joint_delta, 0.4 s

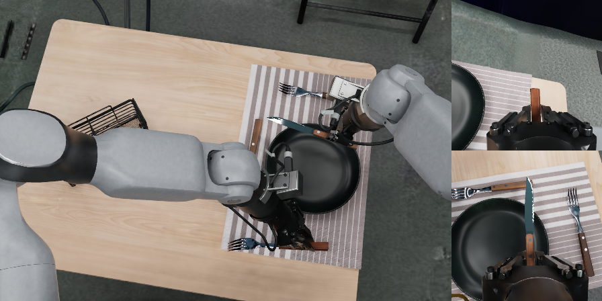R joints 38 61 -102 67 58 -22 -45, 598 -151 86, 8 23 -97, 98 -17 4, 12. L joints -33 -70 92 -96 -90 25 18, 352 -140 105, -18 -59 -79, -96 -7 28, 15. Camera 119 -5 1285, 32 5 -95, 16 -99 0

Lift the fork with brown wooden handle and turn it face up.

R528454490609491482536488 L501537519510457470546485
